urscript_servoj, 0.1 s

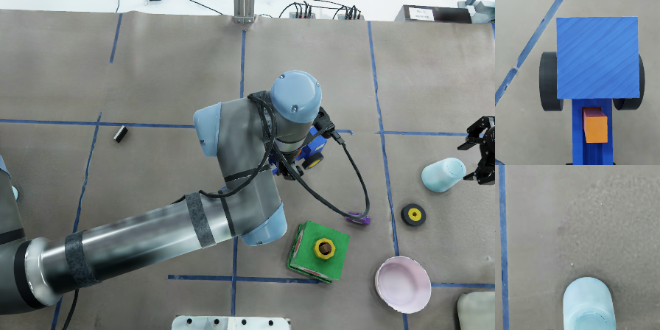R joints 57 -89 104 -77 125 133, 469 -531 118, 0 0 -100, -100 2 0, 70. L joints -28 -157 -65 -92 -108 -14, 461 -95 91, 1 0 -100, -83 -55 -1, 33. Camera 195 -22 807, 35 0 -94, 2 -100 1
servoj([1.0035, -1.5588, 1.8214, -1.3387, 2.1886, 2.3203]) # right
rq_move(51) # right
servoj([-0.4875, -2.7359, -1.1305, -1.6046, -1.8889, -0.2465]) # left
rq_move(158) # left

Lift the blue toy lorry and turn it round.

rq_move(53) # right
servoj([-0.4925, -2.7409, -1.1391, -1.5866, -1.8915, -0.5382]) # left
rq_move(255) # left
